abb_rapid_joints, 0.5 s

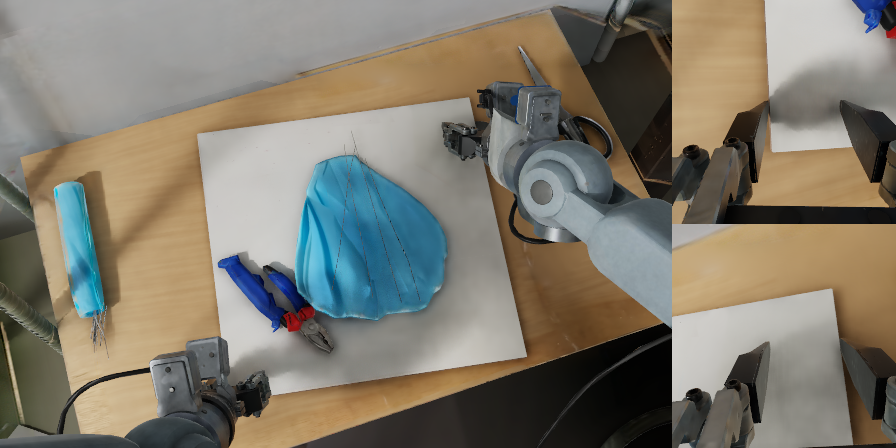R joints -17 46 -31 76 97 -23 31, 688 -276 17, 67 8 -74, -12 -97 -21, 48. L joints -43 -61 122 -116 -144 -18 -25, 430 93 17, 42 -25 -87, -15 -97 21, 47. Camera 166 46 1143, 35 -10 -93, -27 -96 0
T_ROB_R: MoveAbsJ [-17.0,45.7,-31.2,75.7,97.0,-23.3,30.9], vmax, fine, tool0;
T_ROB_R: g_MoveTo 47.6;
T_ROB_L: MoveAbsJ [-42.9,-60.6,121.6,-116.0,-144.4,-17.9,-24.6], vmax, fine, tool0;
T_ROB_L: g_MoveTo 46.9;

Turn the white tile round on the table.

T_ROB_R: MoveAbsJ [-13.2,47.4,-35.8,72.0,95.6,-23.8,23.8], vmax, fine, tool0;
T_ROB_R: g_MoveTo 46.2;
T_ROB_L: MoveAbsJ [-39.2,-61.0,118.7,-119.4,-143.8,-26.2,-29.2], vmax, fine, tool0;
T_ROB_L: g_MoveTo 45.9;
